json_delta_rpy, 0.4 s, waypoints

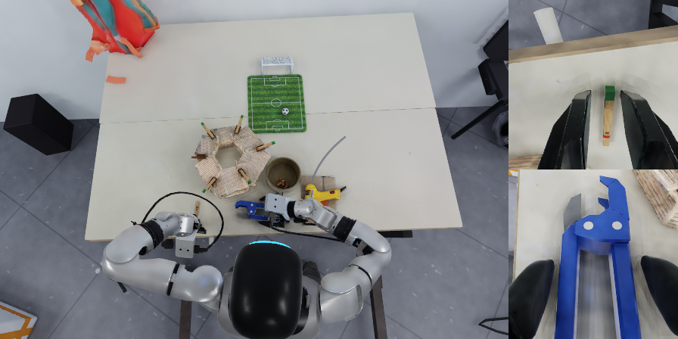R 230 26 21, 3 81 -59, 100 -4 0, 65. L 174 225 15, 15 -1 -99, 5 100 0, 22. Camera 26 35 998, 32 2 -95, 6 -100 0

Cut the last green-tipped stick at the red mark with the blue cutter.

{"right": {"position": {"x": -2.0, "y": -0.7, "z": -5.0}, "rotation": {"roll": 0.2, "pitch": 0.6, "yaw": 0.0}, "grip": 0.53}, "left": {"position": {"x": 1.8, "y": 1.9, "z": -1.5}, "rotation": {"roll": 0.2, "pitch": -0.8, "yaw": 0.8}, "grip": 0.00}}
